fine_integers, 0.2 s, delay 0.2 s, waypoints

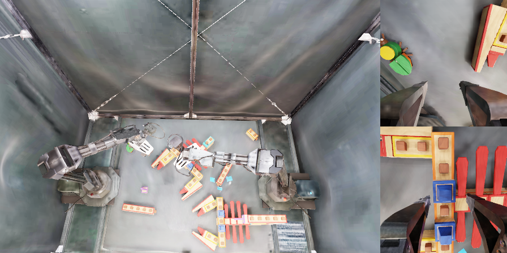R 144 30 88, 23 19 -95, 71 -71 3, 48. L 164 259 108, -2 2 -100, -55 -83 -1, 46. Camera -220 17 1235, 43 -1 -90, 2 -100 2
14365,3046,8824,-27880,-11650,-4440,4760,16425,25892,10812,-29941,8980,471,4640

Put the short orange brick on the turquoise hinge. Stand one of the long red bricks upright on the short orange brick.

17884,-183,14185,-27566,-11406,-4736,4786,11040,24344,10960,-29036,11607,409,4706
